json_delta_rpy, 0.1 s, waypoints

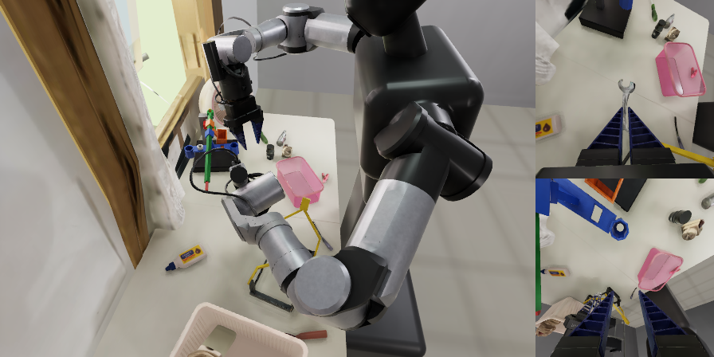R 351 -102 220, -17 14 -98, -69 -72 2, 46. L 323 69 125, 13 -62 -77, -89 -42 19, 11. Camera 215 637 828, 8 -70 -71, -99 -12 1

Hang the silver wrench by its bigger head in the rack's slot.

{"right": {"position": {"x": -2.9, "y": 19.3, "z": 4.3}, "rotation": {"roll": 0.0, "pitch": 0.6, "yaw": -0.8}, "grip": 0.46}, "left": {"position": {"x": -8.2, "y": -19.4, "z": 9.4}, "rotation": {"roll": -1.2, "pitch": 0.1, "yaw": 0.0}, "grip": 0.00}}
